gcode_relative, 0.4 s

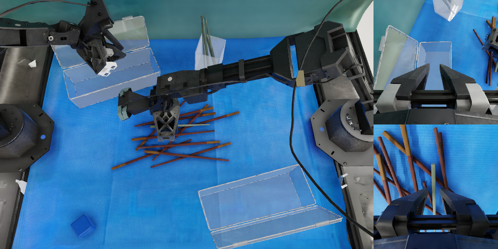R 38 47 23, 0 4 -100, 100 1 0, 18. L 194 164 163, 34 -62 -71, -92 -37 -12, 18. Camera -316 4 798, 42 -2 -91, -2 -100 1

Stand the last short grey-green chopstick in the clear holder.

T2 G91 G1 X-18.5 Y52.8 Z-13.3 A4.4 B6.4 C-2.9 S17.5
